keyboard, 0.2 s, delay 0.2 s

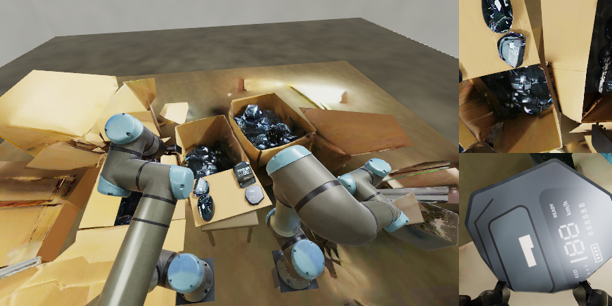R 545 869 408, 0 100 0, 56 0 83, 66. L -274 543 476, -4 87 48, -100 0 -8, 87. Camera 1306, -2 75 66, 100 3 0

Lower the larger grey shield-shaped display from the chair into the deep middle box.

R> d2 r10 s2 x1
